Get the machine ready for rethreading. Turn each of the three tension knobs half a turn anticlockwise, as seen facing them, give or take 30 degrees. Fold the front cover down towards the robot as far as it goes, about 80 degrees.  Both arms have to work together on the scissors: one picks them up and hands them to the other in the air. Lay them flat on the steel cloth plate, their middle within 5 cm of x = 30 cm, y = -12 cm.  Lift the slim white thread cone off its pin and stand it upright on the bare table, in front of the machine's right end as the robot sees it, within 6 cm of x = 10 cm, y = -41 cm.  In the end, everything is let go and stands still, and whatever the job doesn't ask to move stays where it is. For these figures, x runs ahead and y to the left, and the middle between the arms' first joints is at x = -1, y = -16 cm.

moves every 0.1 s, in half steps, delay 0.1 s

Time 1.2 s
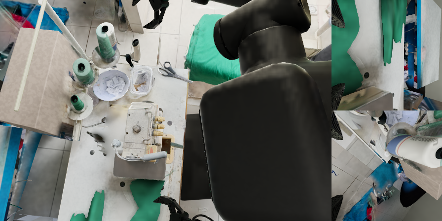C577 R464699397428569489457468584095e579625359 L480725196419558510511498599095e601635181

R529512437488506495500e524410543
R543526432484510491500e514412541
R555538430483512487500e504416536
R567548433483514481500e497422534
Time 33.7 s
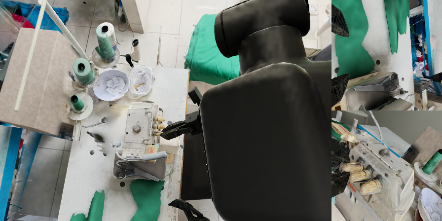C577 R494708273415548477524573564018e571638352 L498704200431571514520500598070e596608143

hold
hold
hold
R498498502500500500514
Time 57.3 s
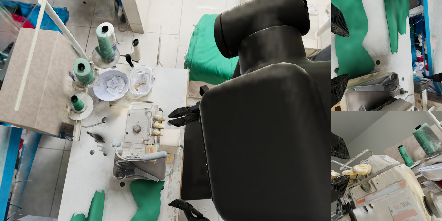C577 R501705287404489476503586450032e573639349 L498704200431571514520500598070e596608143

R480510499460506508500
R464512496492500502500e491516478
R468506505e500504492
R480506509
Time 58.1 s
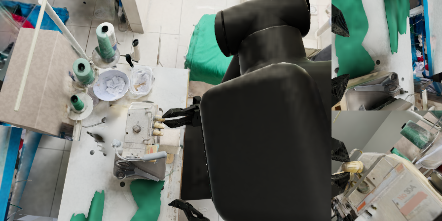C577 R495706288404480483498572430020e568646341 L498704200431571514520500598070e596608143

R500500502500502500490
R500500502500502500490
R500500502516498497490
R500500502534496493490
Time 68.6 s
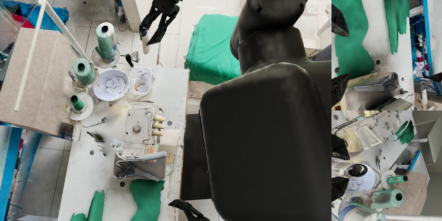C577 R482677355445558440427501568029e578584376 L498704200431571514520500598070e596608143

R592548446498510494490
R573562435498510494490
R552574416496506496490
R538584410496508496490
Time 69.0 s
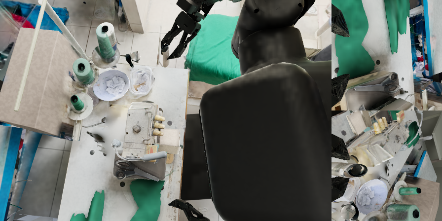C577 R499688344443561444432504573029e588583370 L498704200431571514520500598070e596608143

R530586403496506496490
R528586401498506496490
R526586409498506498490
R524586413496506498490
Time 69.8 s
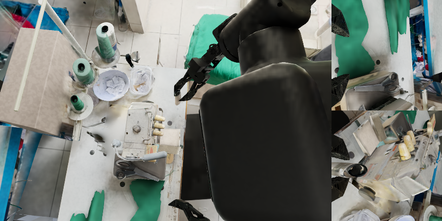C577 R512724314443563448438508578029e590610362 L498704200431571514520500598070e596608143

R490568494
R490558496
R492536498
R494520498
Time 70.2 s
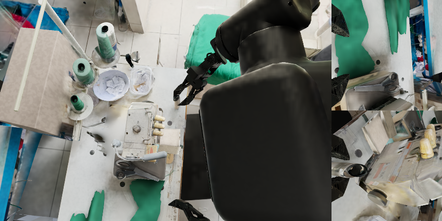C577 R511737313442563448438508578029e587621356 L498704200431571514520500598070e596608143

R496508498
R498502498
hold
hold
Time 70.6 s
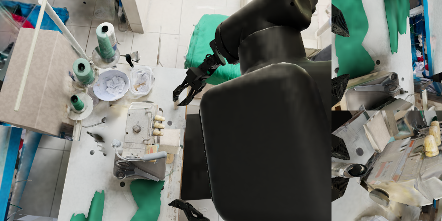C577 R511739313442563448438507578029e587624355 L498704200431571514520500598070e596608143

hold
R500500498500500500522
R500500498500502500522
R498500498500502500519
R500500500500500500509
hold
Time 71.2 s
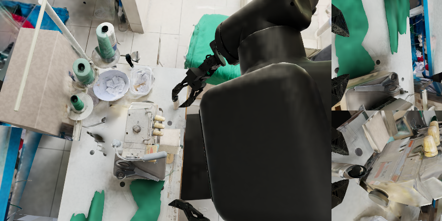C577 R510739313441562448439508579048e587624354 L498704200431571514520500598070e596608143

hold
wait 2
R515492515500500500509
R531484527500500500509
R540484538500500498515
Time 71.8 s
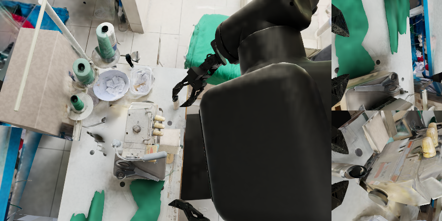C577 R512737314441562448439507579053e588622355 L498704200431571514520500598070e596608143

R540482536500500498511
R540470536502500498511
R540458536500500498506
R539442534
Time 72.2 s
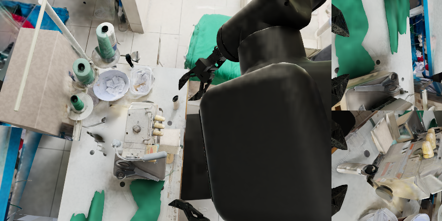C577 R520732321441562448439508579067e590615358 L498704200431571514520500598070e596608143

R541436534
R527460519
R514488507
hold
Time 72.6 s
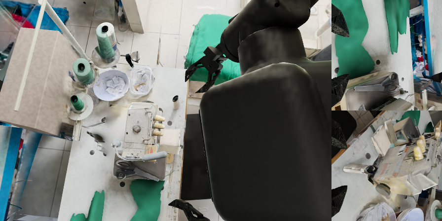C577 R526723326442563448439508578069e592605362 L498704200431571514520500598070e596608143

hold
hold
hold
hold
hold
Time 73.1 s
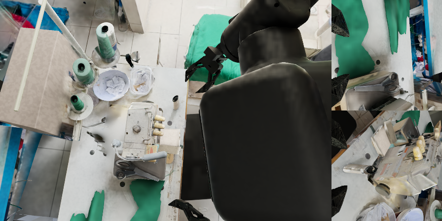C577 R526723326442563448439508578069e592605362 L498704200431571514520500598070e596608143

hold
hold
hold
hold
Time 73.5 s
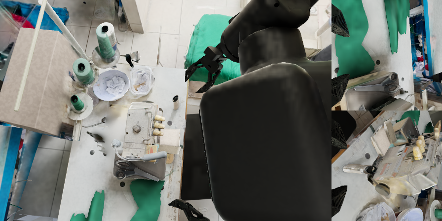C577 R525722326442562448439508578069e592605362 L498704200431571514520500598070e596608143

hold
hold
hold
hold
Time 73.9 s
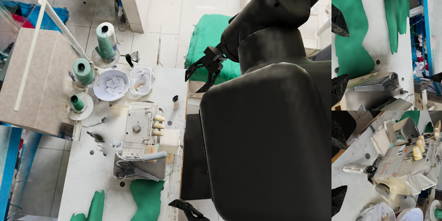C577 R525722326442562448439508578069e592605362 L498704200431571514520500598070e596608143

hold
hold
hold
hold
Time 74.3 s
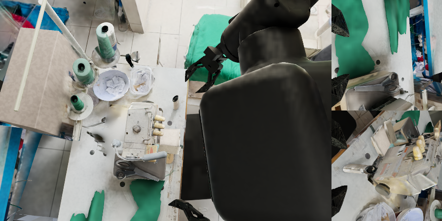C577 R525722326442562448439508578069e592605362 L498704200431571514520500598070e596608143

done
